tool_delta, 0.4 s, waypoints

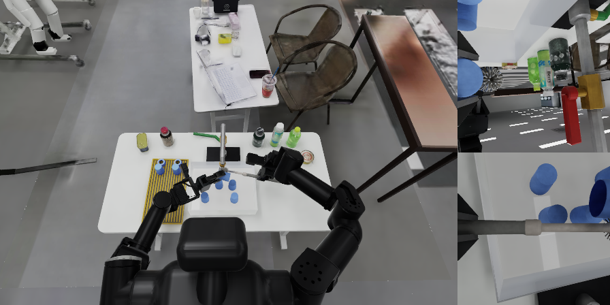R 171 1121 503, -27 96 4, 13 -1 99, 15. L -20 1098 498, 86 13 50, 17 -99 -3, 39. Camera 1252, 1 87 49, 100 -1 0

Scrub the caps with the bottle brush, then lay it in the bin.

R441493495500500501485 L500500500500500500483
